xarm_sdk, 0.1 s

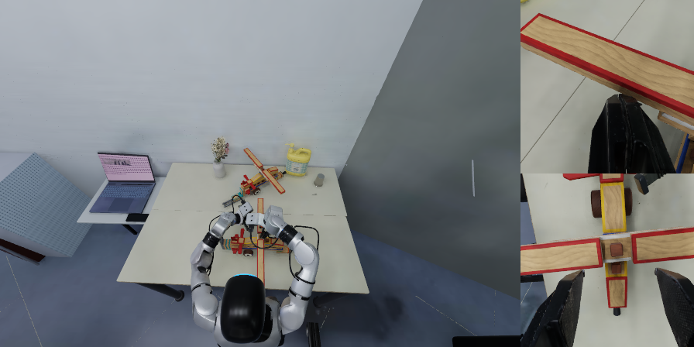R 309 -40 241, 1 25 -97, 100 -7 0, 51. L 417 -1 173, 41 -74 -53, -87 -49 1, 0. Camera -57 -44 1066, 65 2 -76, 3 -100 -1
right.set_servo_cartesian([308.8, -40.1, 240.6, -179.7, -14.6, 85.8])
right.set_gripper_position(524)
left.set_servo_cartesian([416.9, -1.0, 173.2, 178.8, -57.7, -59.6])
left.set_gripper_position(0)

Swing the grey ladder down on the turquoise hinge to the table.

right.set_servo_cartesian([308.8, -40.1, 240.6, -179.6, -14.6, 85.7])
right.set_gripper_position(533)
left.set_servo_cartesian([416.7, -5.1, 177.4, 180.1, -58.1, -61.0])
